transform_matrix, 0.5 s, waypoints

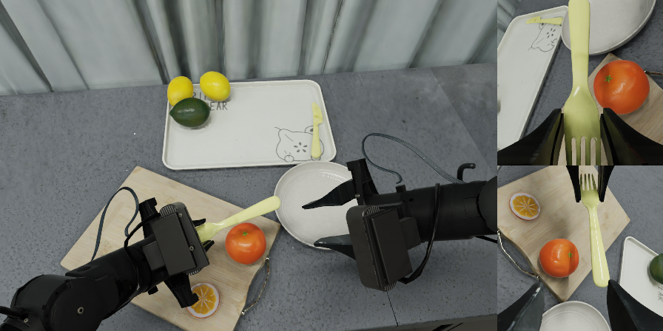R 231 -69 205, 30 72 -63, 79 18 59, 39. L 259 89 142, 59 -56 -58, -79 -30 -53, 24. Camera 16 40 638, 59 -5 -81, -8 -100 0
right matrix: -0.535 0.790 0.299 0.231 0.671 0.183 0.718 -0.069 0.513 0.585 -0.628 0.205; gripper: 0.039
left matrix: -0.125 -0.794 0.595 0.259 -0.772 -0.299 -0.561 0.089 0.623 -0.529 -0.576 0.142; gripper: 0.024

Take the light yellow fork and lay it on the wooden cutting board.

right matrix: -0.534 0.791 0.298 0.231 0.672 0.183 0.718 -0.069 0.513 0.583 -0.630 0.204; gripper: 0.040
left matrix: 0.382 -0.637 0.669 0.290 -0.552 -0.738 -0.388 0.176 0.741 -0.222 -0.634 0.114; gripper: 0.000
